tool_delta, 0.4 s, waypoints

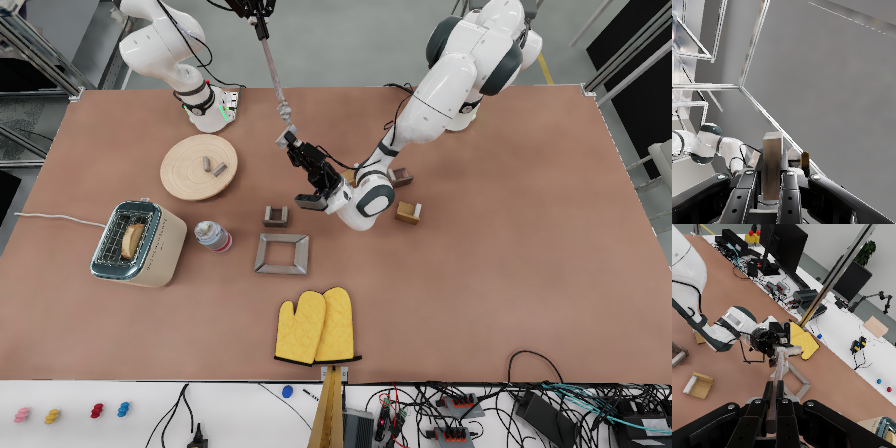R -163 385 583, 25 65 -72, -71 -38 -59, 8. L -122 523 419, -58 -74 35, 63 -67 -38, 18. Camera 931, -1 94 35, 100 1 0

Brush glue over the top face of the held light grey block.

R496515481517499502492 L501500498499501501483
